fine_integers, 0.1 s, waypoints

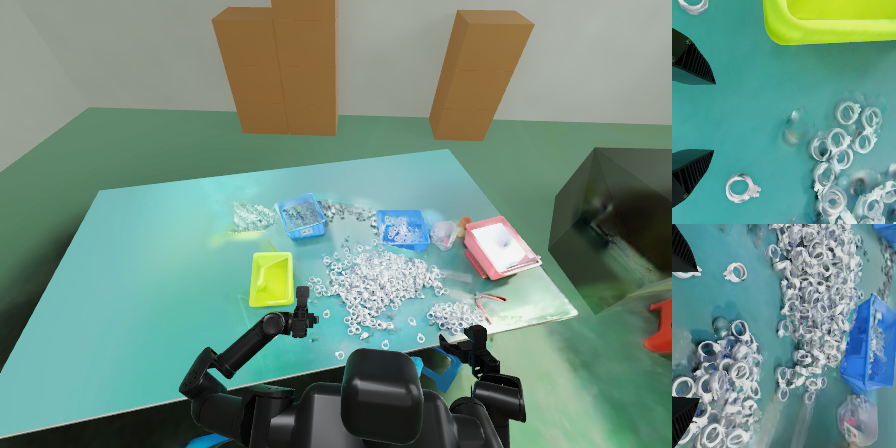R 365 -336 106, 76 22 -61, 27 -96 0, 94. L 403 233 51, 42 2 -91, 3 -100 0, 55. Camera -60 77 1196, 66 4 -75, 6 -100 0
36491,-33629,10632,-26854,-3766,-13271,9440,40343,23311,5077,-30585,-513,-6757,5534

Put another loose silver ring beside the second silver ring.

36491,-33629,10632,-26854,-3766,-13271,9440,42067,19916,5577,-30819,948,-6843,5602
